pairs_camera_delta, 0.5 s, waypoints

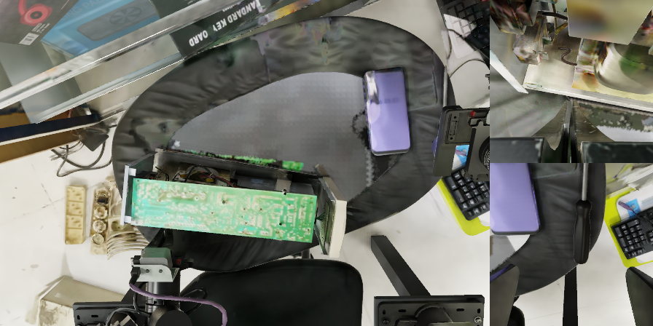R 334 -30 633, 4 -49 87, 100 -5 -8, 86. L -136 100 776, 0 -98 17, 100 -1 -7, 0. Camera 784, -6 18 -98

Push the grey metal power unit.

R: position x=+0 y=+0 z=+0 grip=+1 | L: position x=+18 y=-16 z=-4 rotation rx=+6.2 ry=+2.5 rz=-1.8
